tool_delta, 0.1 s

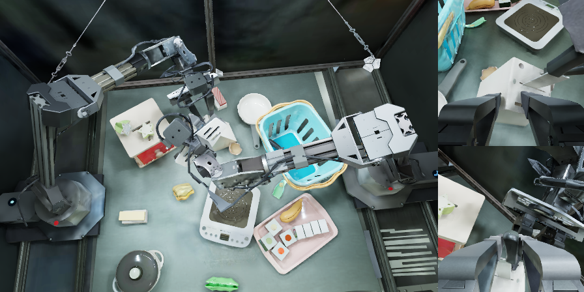R -93 672 352, -40 37 84, 70 -47 54, 15. L -51 741 396, 36 69 -62, -88 2 -48, 22. Camera 878, -2 93 38, 100 2 0

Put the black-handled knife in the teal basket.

R523491487501500500485 L495501503499499499499
